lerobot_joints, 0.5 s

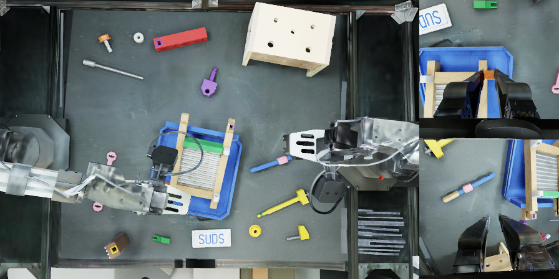R joints -9 -29 42 11 60 -100, 9 -205 171, -12 30 -95, 6 95 30, 14. L joints -12 7 15 -9 64 -88, -119 104 115, -15 -2 -99, 20 98 -5, 13. Camera -4 -1 859, 5 -2 -100, 1 -100 2
{"right_j1.pos": -8.7, "right_j2.pos": -29.3, "right_j3.pos": 41.8, "right_j4.pos": 11.1, "right_j5.pos": 60.2, "right_j6.pos": -99.9, "right_grip.pos": 23, "left_j1.pos": -12.3, "left_j2.pos": 7.2, "left_j3.pos": 15.4, "left_j4.pos": -8.9, "left_j5.pos": 64.0, "left_j6.pos": -87.8, "left_grip.pos": 22}

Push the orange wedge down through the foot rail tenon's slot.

{"right_j1.pos": -1.7, "right_j2.pos": -35.3, "right_j3.pos": 48.4, "right_j4.pos": 2.6, "right_j5.pos": 54.6, "right_j6.pos": -95.0, "right_grip.pos": 21, "left_j1.pos": -12.3, "left_j2.pos": 7.2, "left_j3.pos": 15.4, "left_j4.pos": -8.9, "left_j5.pos": 64.0, "left_j6.pos": -87.8, "left_grip.pos": 0}
